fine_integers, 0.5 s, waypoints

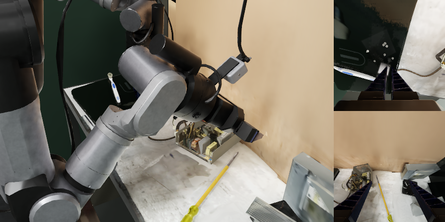R 440 -218 226, 81 12 -57, 14 -99 0, 103. L 374 216 49, 0 0 -100, 28 -96 0, 15. Camera 9 -743 716, 35 74 -57, 90 -43 0
43995,-21781,22582,-27198,-1967,-14225,10340,37392,21636,4914,-31099,-4361,10,1453

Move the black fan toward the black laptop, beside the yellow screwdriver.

43995,-21781,22582,-27199,-1967,-14225,10340,37325,23616,11559,-31246,-3349,-591,3844
